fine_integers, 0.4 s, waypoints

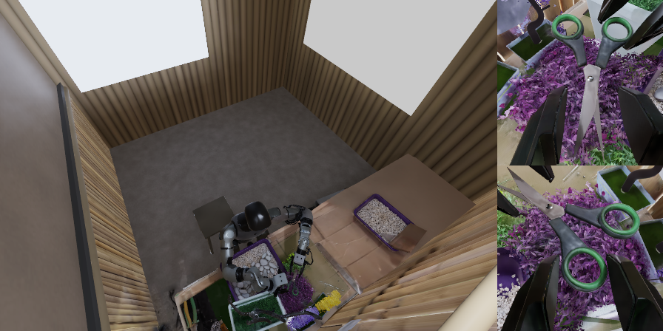R 338 46 140, 26 74 -62, 97 -20 16, 34. L 305 118 139, 64 -59 -48, -71 -69 -10, 39. Camera 456 -201 1433, -55 22 -80, 38 93 0
33820,4553,14048,-18775,-16514,-10550,3386,30451,11821,13942,22400,-10230,13833,3875

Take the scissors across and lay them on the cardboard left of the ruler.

33828,4542,14021,-18777,-16526,-10553,2032,31169,11342,13048,22499,-10235,13819,3803
